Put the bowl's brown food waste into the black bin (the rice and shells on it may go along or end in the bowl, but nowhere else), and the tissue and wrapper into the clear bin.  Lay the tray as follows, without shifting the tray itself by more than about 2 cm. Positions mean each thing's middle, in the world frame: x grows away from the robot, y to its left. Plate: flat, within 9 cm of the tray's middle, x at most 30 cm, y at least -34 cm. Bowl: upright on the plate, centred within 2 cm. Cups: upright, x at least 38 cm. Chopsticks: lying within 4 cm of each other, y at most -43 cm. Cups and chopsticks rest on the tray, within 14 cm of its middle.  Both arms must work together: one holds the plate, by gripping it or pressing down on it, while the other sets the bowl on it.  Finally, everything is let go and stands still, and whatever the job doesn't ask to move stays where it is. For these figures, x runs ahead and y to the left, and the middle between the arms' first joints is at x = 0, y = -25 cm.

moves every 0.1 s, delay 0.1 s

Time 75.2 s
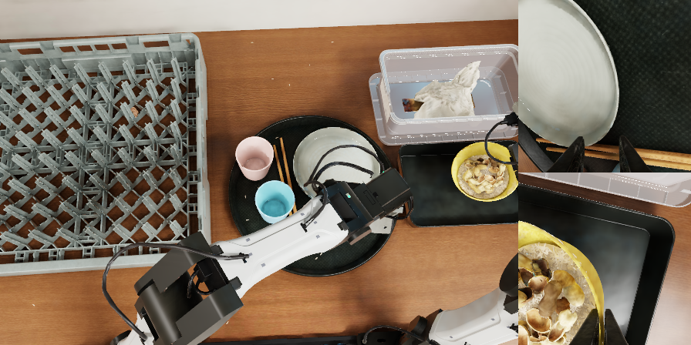C569 R621689331503596528597491522005 L536699314507590542487543410023

R505502504 L499509496498501502500
R505502503 L499509496498501502500
R505502503 L499509496
R505501503 L499509496
R505501503 L499509496
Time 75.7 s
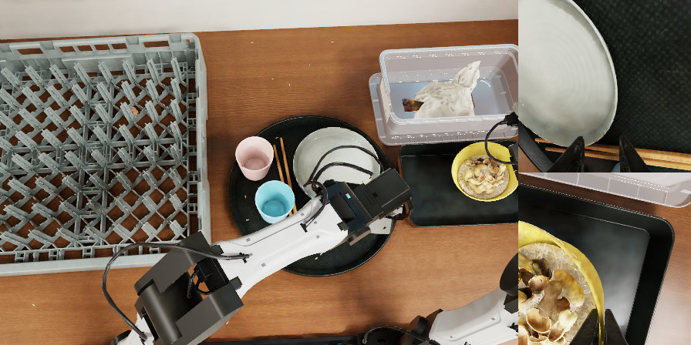C569 R621690332503596528597491523005 L536699314507591542487542410023

R504501503 L499509496
R504501503 L500507496
R504501502 L500504497
R504501502 L500502498
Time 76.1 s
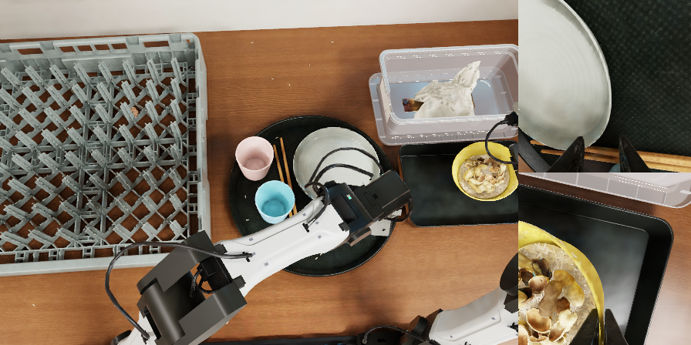C569 R622690332503596528597490523005 L536701313506591541486541410023

R504501502 L500502499
R504501502 L500502499
R504501503 L500502499
R502501502
hold
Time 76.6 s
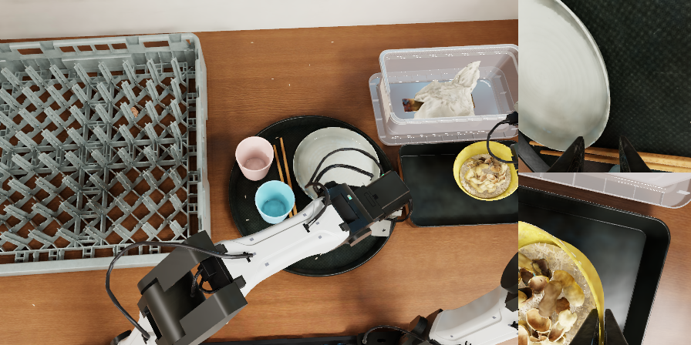C569 R622690332503596528597490523005 L536701313506591541486541410023

hold
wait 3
R500497501501500493496 L502506501
R500495501501500486496 L504511502
R498493496500501482496 L505516505
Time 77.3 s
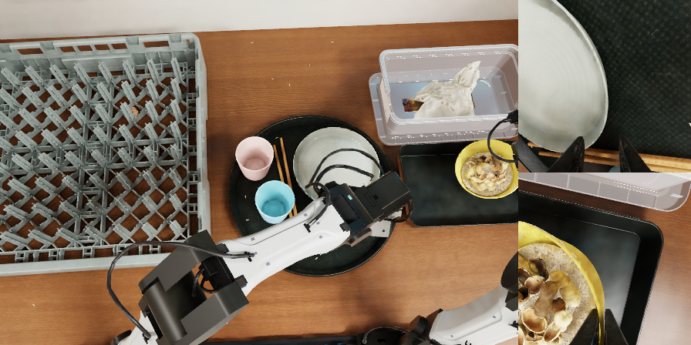C569 R624690334507595530596486522005 L536702313505591540486541410023

R493491491498501480496 L503518507
R495487491500502478496 L501516508
R497487490500503478496 L499514508
R496490488499504478496 L499512508
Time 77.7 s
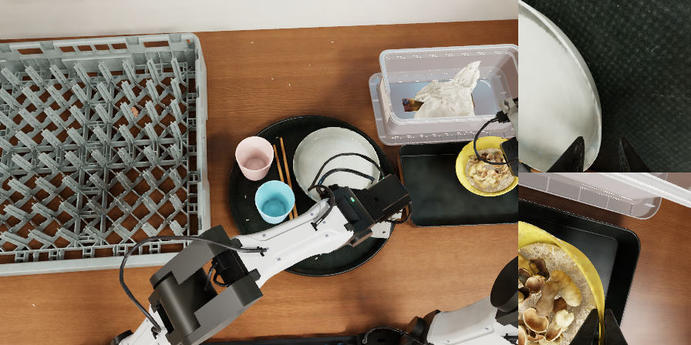C569 R623688335525591533591466524005 L538708314506591540485541410023

R496491488499504477496 L499510508
R494491487499504477496 L498508509
R494490486499505477496 L497506509
R493490486499505476496 L496504509
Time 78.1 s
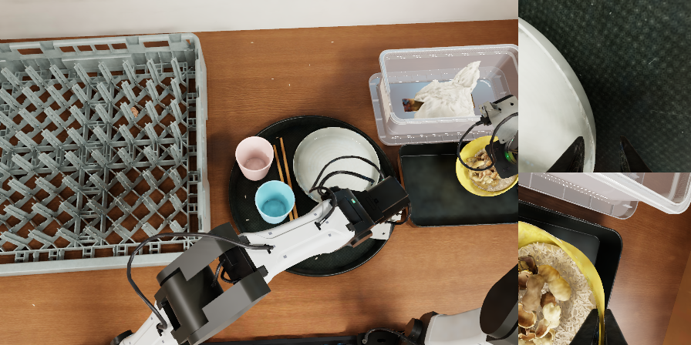C569 R621686335544583535581447524005 L539712315506592540483540410023

R493490486500505476496 L496503509
R493491485500505475496 L496502508
R494490485500506475496 L496502508
R493490484499505475496 L496502508
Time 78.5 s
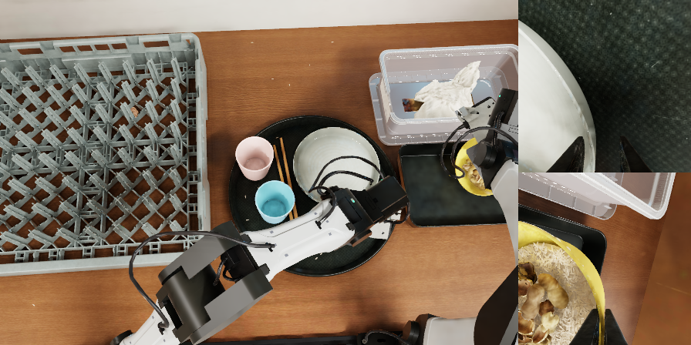C569 R618684336559572537569431523005 L539712315506591540483540410023

R492489483499505474496 L496501508
R492489483499505474496 L496500507
R491488482499506474496 L496500507
R496490482498506480496 L496500507
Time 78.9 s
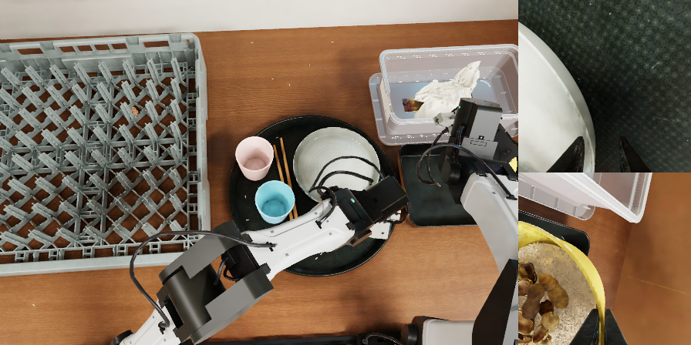C569 R613683336575553539549415521005 L539713315506592540483540410023

R501492481497506487496 L496500507
R515494484497505492496 L496500507
R524495487499504494496 L496500507
R531497489498503495496 L496500506
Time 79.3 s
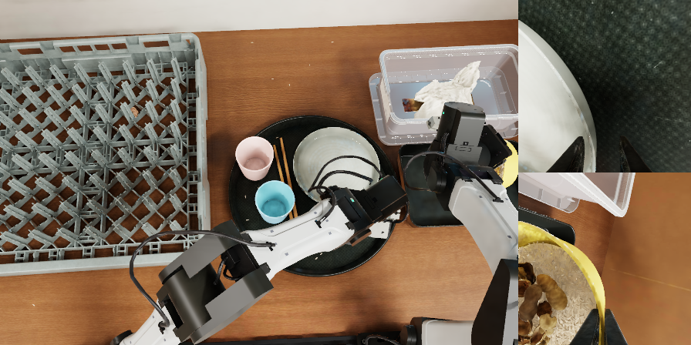C569 R614681335581544538540410519005 L539713316506591540484540410023

R531502488496502497496 L498500503
R519506490495500498496
R514509493495499495496
R513510494496499491496
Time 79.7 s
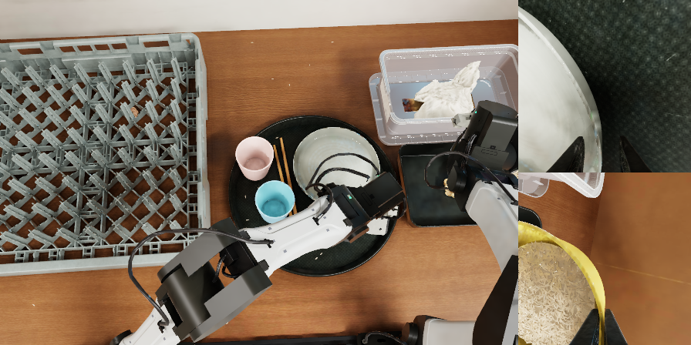C569 R624678335584540536537408516005 L538713317506591540485540410023

R506513491494500487496
R498515487492501484496
R491514486491503483496
R489513485490504484496
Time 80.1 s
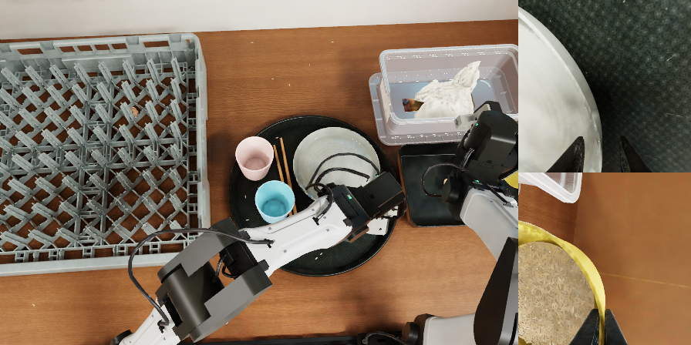C569 R626678336588526540524403511005 L538713317506591540485541410023

R489511485490504486496
R490510484491504487496
R490510484491504487496
R489511485491504487496
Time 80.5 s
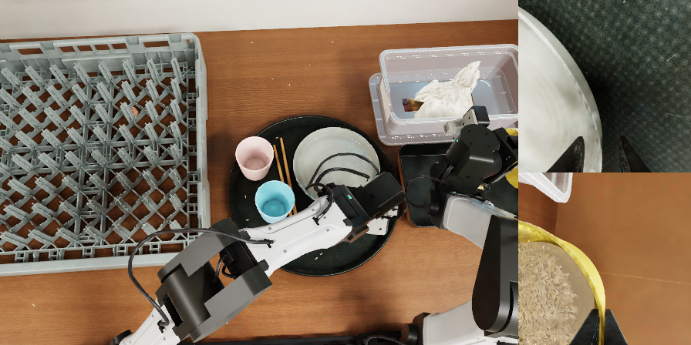C569 R623678336591512540508401510005 L538713317506591540485541410023

R491513486489504490496
R494514487488504494496
R496511488491503498496
R497508489494502499496
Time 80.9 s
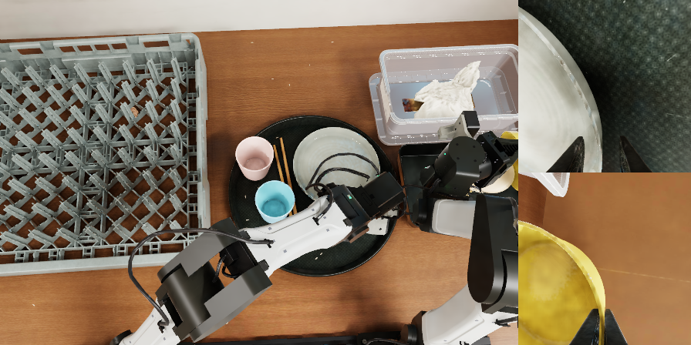C569 R622679335593504538498401514005 L538713317506591540485541410023

R496508490496502500496
R496508490496502500496
R496507490497502500496
R496508490497501500496
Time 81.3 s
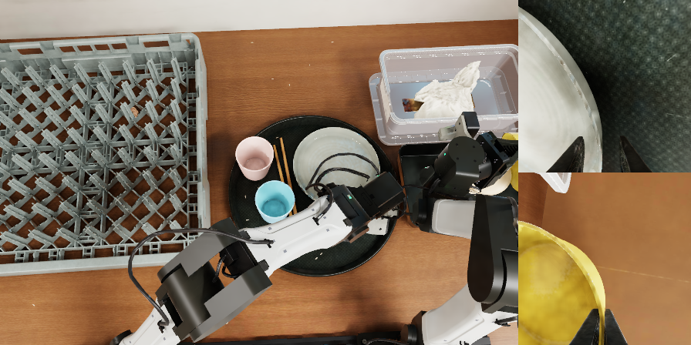C569 R622679335593504537498401515005 L538713317506591540485541410023

R496508491497501500496
R496508491497501500496
R496508491497501501496
R496508491497501501496
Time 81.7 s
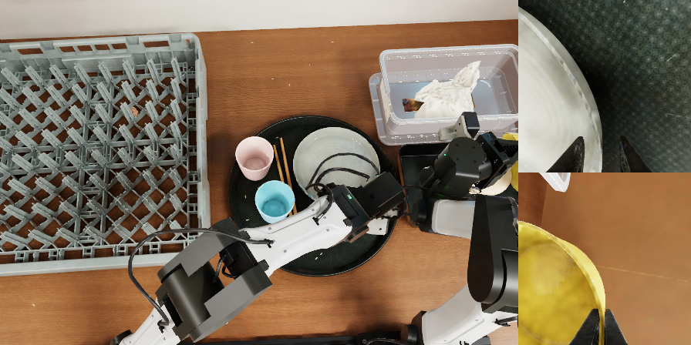C569 R622679335593503537497401515005 L538713317506591540485541410023

R496508491497501501496
R496507491
R496507491
R496507491
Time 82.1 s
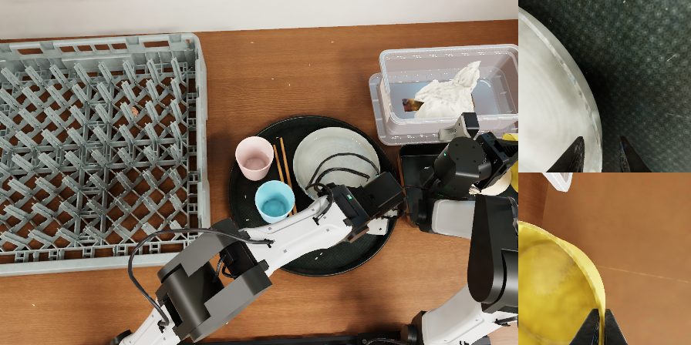C569 R622679335593504537498401516005 L538713317506591540485541410023

R496507491
R497504493
R499500495
R500498497
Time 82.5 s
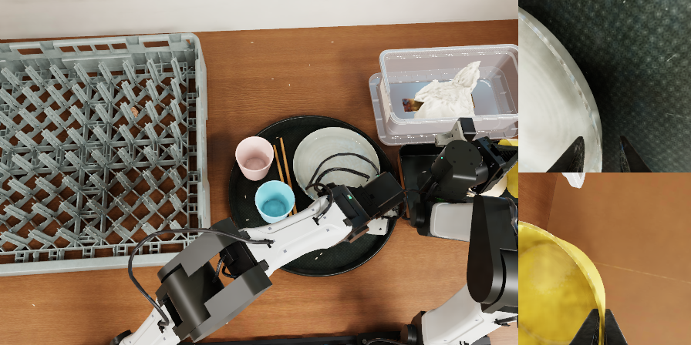C569 R621681333593505537498402519005 L538713317506591540485541410023

R499498498
R500498498
R500498498
R499498498
R499498498
R500498498
R511488499501501507496 L500500501500500500488
R522479500501501514496 L500500500500500500488
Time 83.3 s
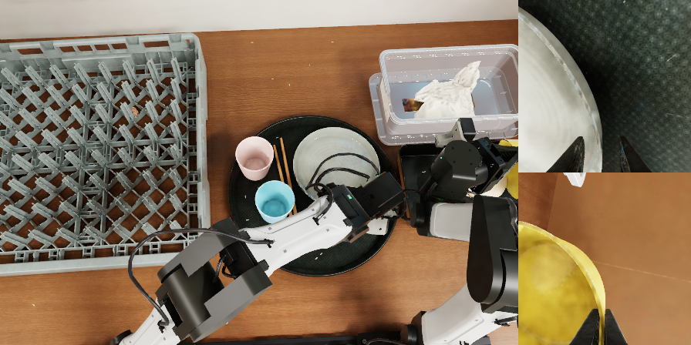C569 R621683333593508536499403524005 L538713317506591540485541410020

R524465504510501514496 L500500500500500500494
R522455511520501516496
R517467512515499520496
R515473511513499524496 L500500501500500500489
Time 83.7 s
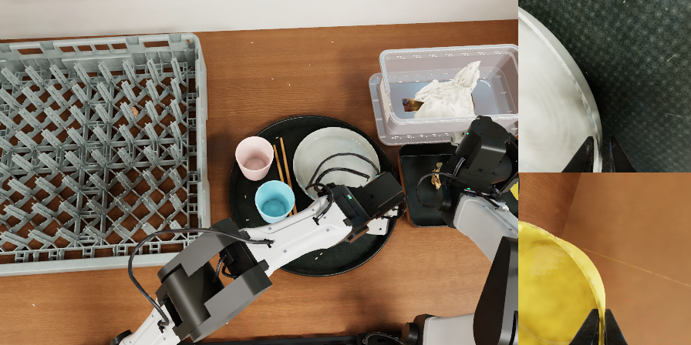C569 R627679330591527531517407532005 L538713317506591540485541410011

R515470513515500525496 L500500500500500500489
R512469515516501525496
R510472515515501526496
R505476514514501526496
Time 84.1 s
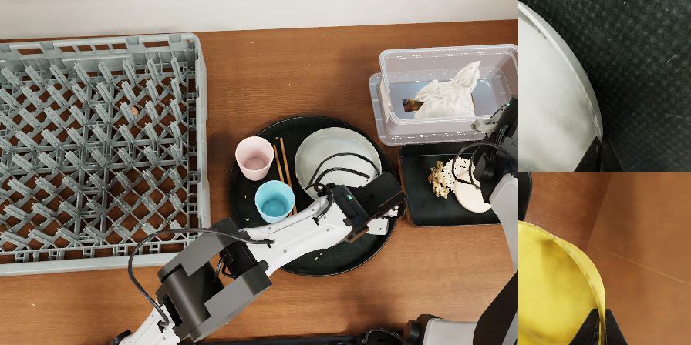C569 R631675330581551528542415532005 L538713317506591540485541410002

R501480515512501526496
R491489517510500527496
R483497518508500527496
R471503518507500527496
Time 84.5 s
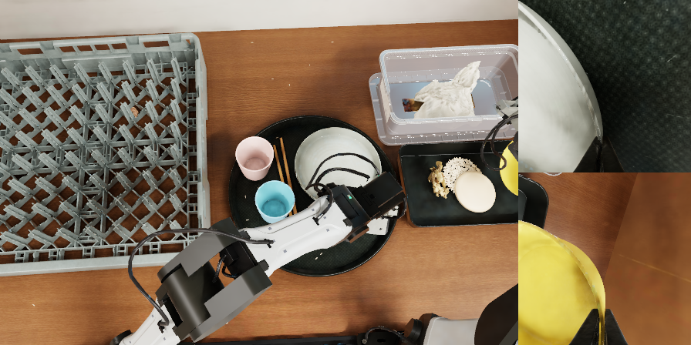C569 R631670331568568528562427528005 L538713317506591540485541410002

R464505518506501527496
R472503517507501520496
R468503519507501520496
R462505517504500522496
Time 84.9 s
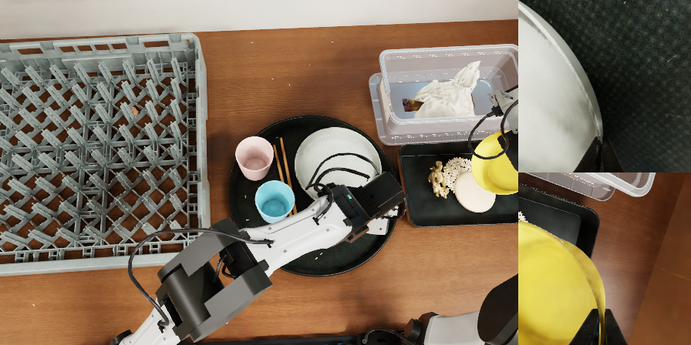C569 R621673332547584527580447527005 L538713317506591540485541410002

R469503515504500518496
R466504517505500520496
R462505515503500522496
R468504515503500519496
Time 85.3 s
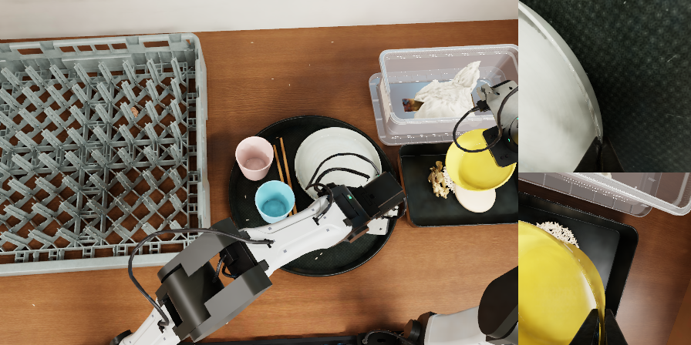C569 R611675334531591526589462527005 L538713317506591540485541410002

R464505516503500520496
R460505514502500523496
R466503513502500519496
R463504515503500521496
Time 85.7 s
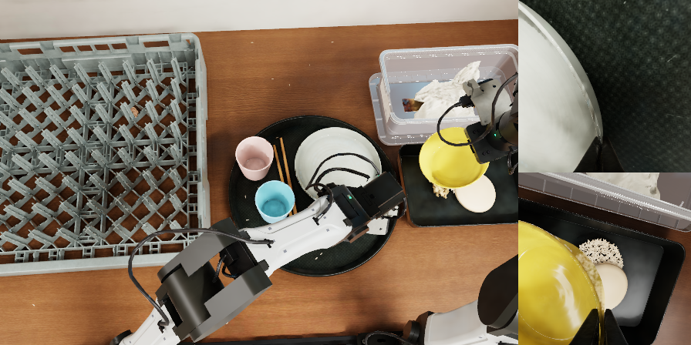C569 R600678335513596525594480527005 L538713317506591540485541410002

R459504515502500523496
R464503513502500520496
R461504513502500520496
R458506512501500521496
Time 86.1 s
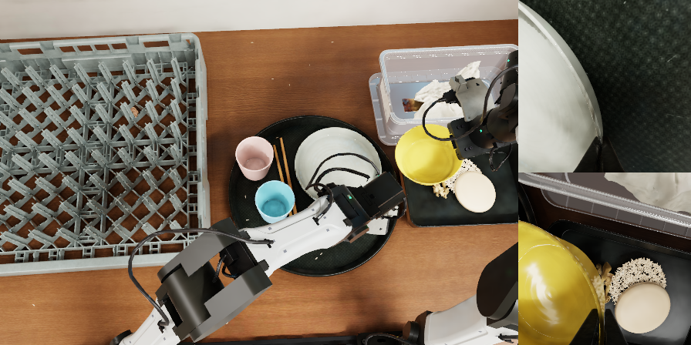C569 R590680337497597525596496527005 L538713317506591540485541410002

R454509512500499522496
R452514510500500520496
R452517509500500517496
R450520506498500516496
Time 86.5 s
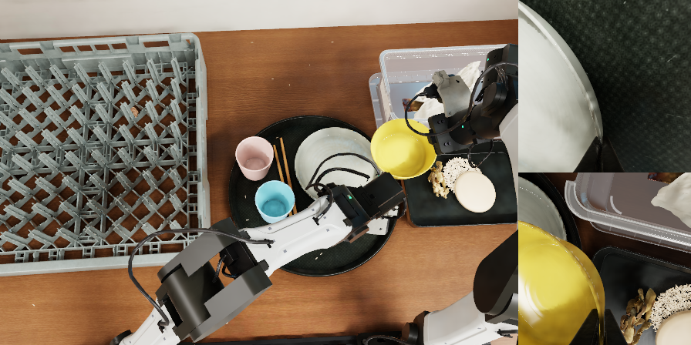C569 R578683341482595526595511528005 L538713317506591540485541410002

R461516504498501513496
R463518503498502510496
R462522503498502507496
R457525502497501506496
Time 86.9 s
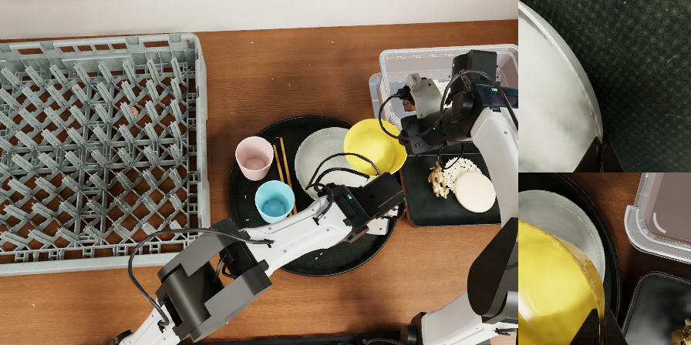C569 R566688343474593526594518529005 L538713317506591540485541410002

R467520500497501505496
R478525499497502504496
R486527500497503503496
R488530499496502503496
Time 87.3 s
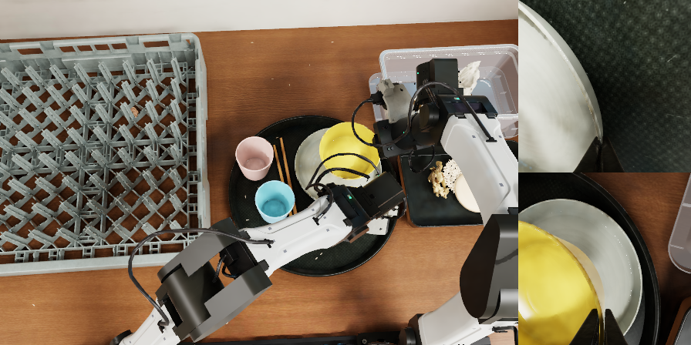C569 R556693343471592527593521529005 L538713317506591540485541410002

R490525498496501502496
R494522498497501502496
R496518499
R497518499
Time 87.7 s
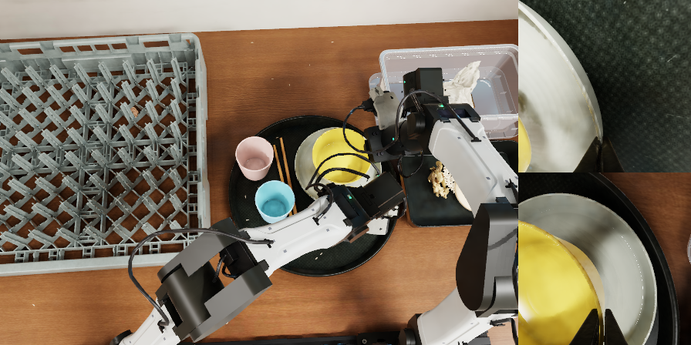C569 R554700343471592526594522528005 L538713317506591540485541410002

R498517498
R498516498
R498515498
R498515498
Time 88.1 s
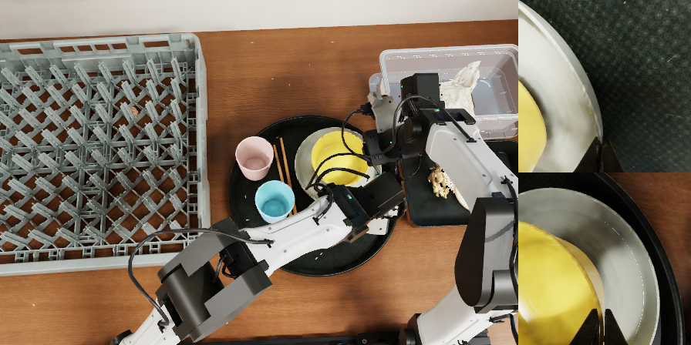C569 R554703343471592525594522527005 L538713317506591540485541410002

R498514498
R498511498
R498509498
R498509498
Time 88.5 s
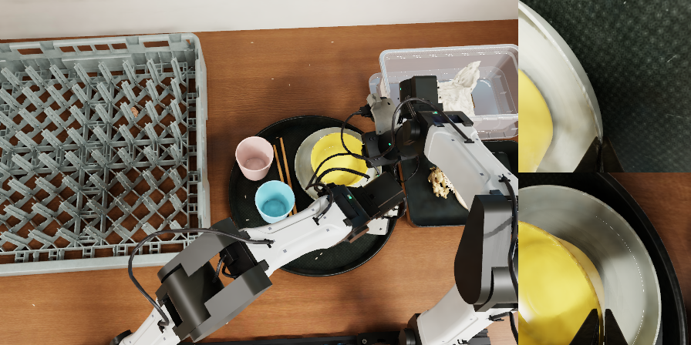C569 R554705343471592526594522527005 L538713317506591540485541410002

R498509498
R498509498
R498509498
R499508497
R500508497
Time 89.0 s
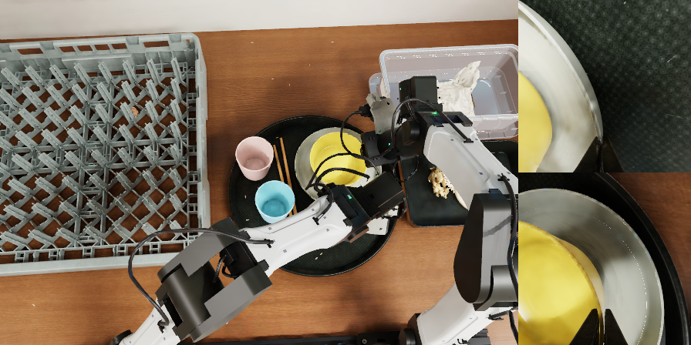C569 R553705344470592526593523527005 L538713317506591540485541410002

R500507497
R500507497
R501507497498500499518
R501507497498500499518
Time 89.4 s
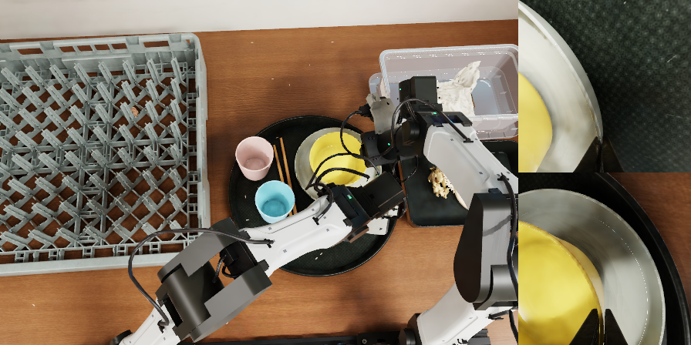C569 R553705344469592526593524527007 L538713317506591540485541410002

R501506497498500499512
hold
R500497501
R500497501
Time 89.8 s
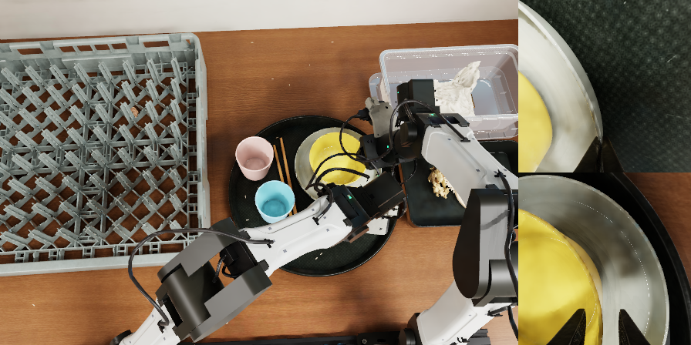C569 R553708343470592524593524526021 L538713317506591540485541410002

R500486506504499500500
R500475511507499500500
R501460510507499500500
R502446509507500500500
R502445512509500500500
R515449512510500500500
R529457505507500500500
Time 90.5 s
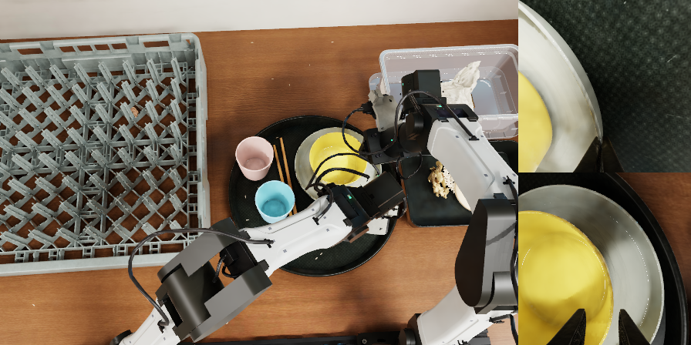C569 R553700342470593523594524526021 L538713317506591540485541410002

R527465503506499500500
R530465504508498500500 L504488503502500498499
R532465502508496501500 L507477506503500495499
R527467503508496501500 L508475506504500495499
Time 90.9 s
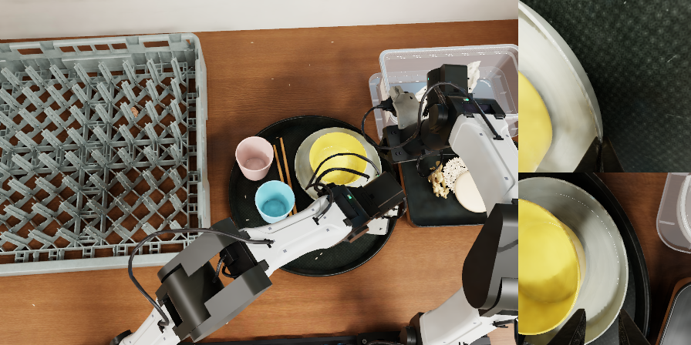C569 R562696340471593521594524523021 L538713317506591540485541410002

R526468505509496500500 L506461505503500495499
R523469503508496500500 L504446504503500495499
R522470502507496501500 L505437504504500493499
R519469501507496499500 L510428507506500490499
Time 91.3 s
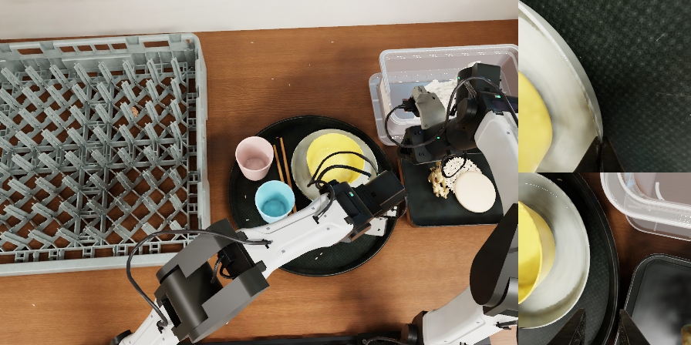C569 R571693339470593520594525523021 L536710315502593538483537409002

R513469498506495498500 L510423507507500489499
R509470496505494498500 L509426506506500490499
R501469496505495497500 L503429505506500491499
R493469496505495495500 L498430504505499491499
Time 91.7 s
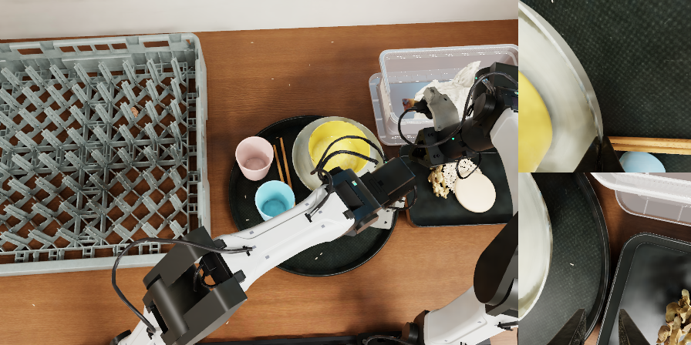C569 R575691335470594516593526525021 L536695315503592538483538409002

R490469496504495494500 L496434504505499491499
R480471496504495494500 L485444507506499490499
R473473497504496494500 L473456507505499491499
R468474495503497494500 L462466505504500493499
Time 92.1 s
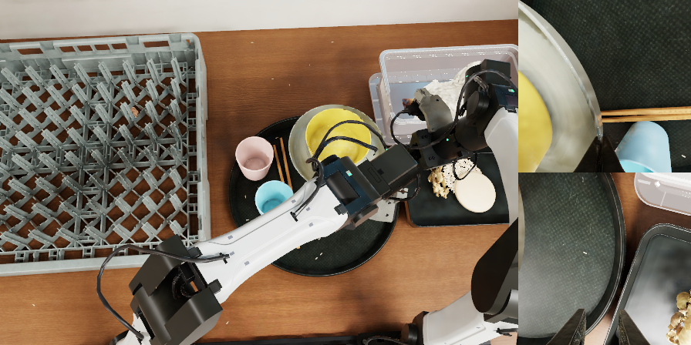C569 R570688333472595513593523530021 L532683316504592539484540410002

R467476493502498494500 L458476504503500495499
R468478493501499494500 L459483503503501496499
R469478493501499494500 L459485502502502496499
R468477495502500494500 L459485502502502496499
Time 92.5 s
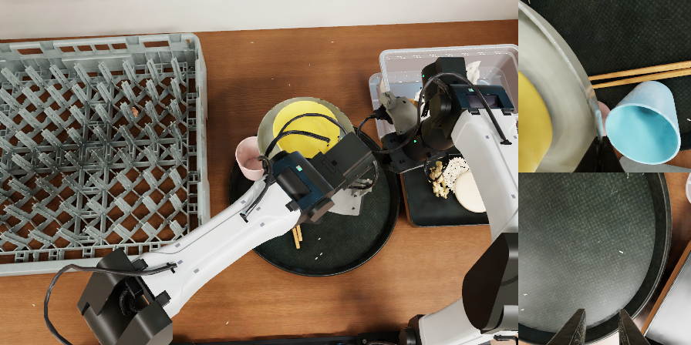C569 R559686330476597508592519535021 L519680317505592540486540409002

R468475497503500494500 L460484502503502496499
R468476497503500495500 L461485502503502496499
R469477497502500495505 L461486501503502496499
R468480496501500495505 L460487502503503496499
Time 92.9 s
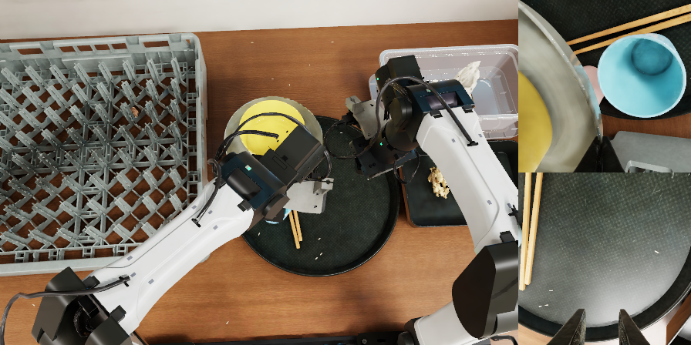C569 R545683325483598503591515540022 L502680317504592539487539409002

R467483497501500495500 L461488502503503496499
R467487496500500495500 L461488502503503496499
R467487496499500495500 L462489501502503496499
R467487497500500495500 L463490501502504497499
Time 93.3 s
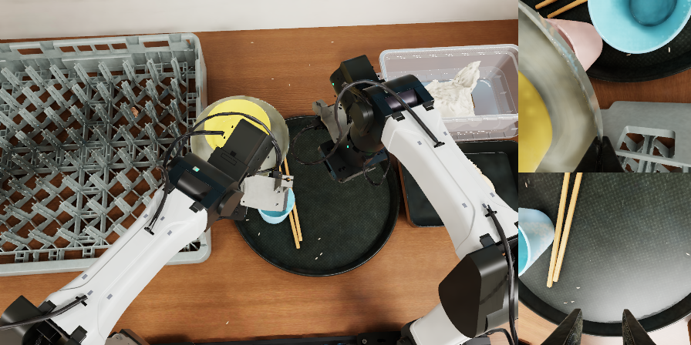C569 R533681322488599499589511543026 L486680318503592538488538409002

R468490498500500496500 L464490502503504497499
R470494498500500496500 L464491501503505497499
R474496498500501496500 L467490501504505496499
R482494500501501497500 L479490501504505496499
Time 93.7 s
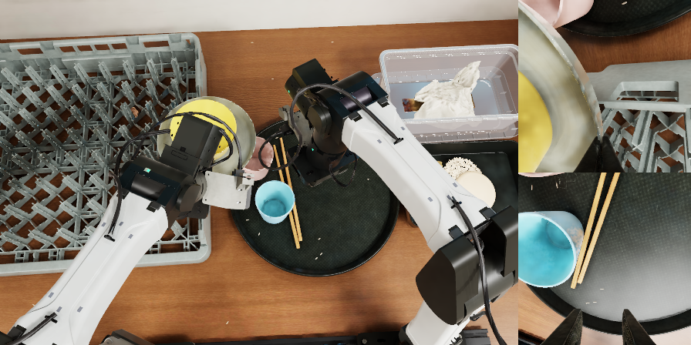C569 R521681320493600495588508546026 L471681318502593537488537408002

R489498502 L485490502504505496499
R493501503503501500500 L487491502503505496499
R495504502 L486491502504503496499
R496507500 L489490501504503496499
